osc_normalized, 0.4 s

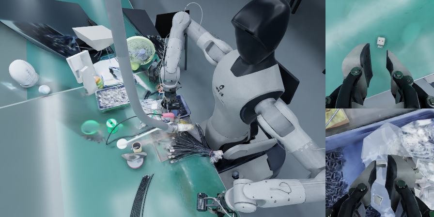R 330 -149 22, 19 44 -88, 96 -26 8, 12. L 330 422 48, 26 -13 -96, -45 -89 0, 19. Camera 621 552 1121, -20 -55 -81, -94 34 0

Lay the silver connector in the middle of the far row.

[0.003, 0.000, 0.000, 0.000, 0.000, 0.000, 1.00, 0.006, 0.001, -0.001, 0.003, 0.002, 0.001, 0.70]
